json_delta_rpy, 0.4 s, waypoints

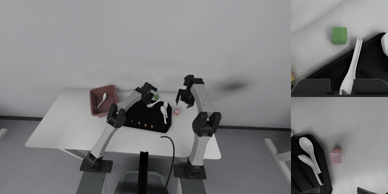R 404 -271 165, 19 -2 -98, -31 -95 -4, 74. L 501 -17 36, 39 -38 -84, -61 -79 7, 6. Camera -100 -10 883, 62 2 -78, 6 -100 2

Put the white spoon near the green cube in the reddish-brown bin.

{"right": {"position": {"x": -3.5, "y": -1.1, "z": 0.6}, "rotation": {"roll": 0.0, "pitch": 0.8, "yaw": 0.0}}, "left": {"position": {"x": -1.9, "y": 1.6, "z": -1.6}, "rotation": {"roll": 0.5, "pitch": 0.5, "yaw": 0.0}, "grip": 0.00}}
